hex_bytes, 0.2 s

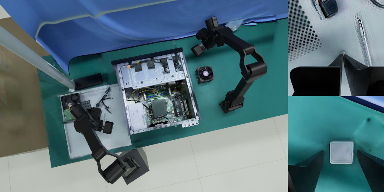R 357 1133 480, -12 98 14, 82 2 57, 56. L -236 1124 31, 3 100 3, 98 -2 -21, 1. Camera 1140, 1 99 17, 100 -1 0

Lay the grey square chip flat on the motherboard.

8008008008077FF8045FA800800800800800800FFF
